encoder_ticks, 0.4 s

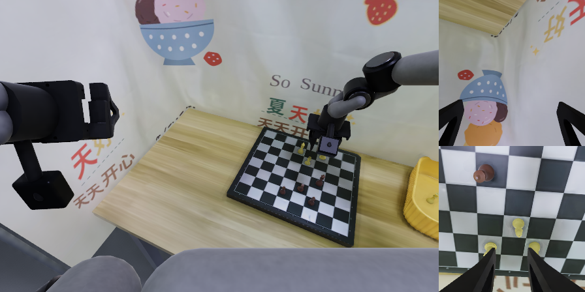R joints 43 151 53 -105 11 -39 -50, 495 -226 93, 0 -1 -100, 37 93 -1, 31. L joints 52 70 126 -141 6 -67 -68, 322 263 343, 78 0 -62, -4 100 -4, 89. Torso joints 560. Base. Camera 61 60 542, 70 0 -71, 0 -100 0
2536,3763,2652,858,2178,1607,1481,31,2644,2847,3486,443,2113,1290,1272,89,560,0,0,2048

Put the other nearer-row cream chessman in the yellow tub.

2543,3778,2658,865,2186,1613,1482,32,2644,2847,3486,443,2113,1290,1272,89,560,0,0,2048
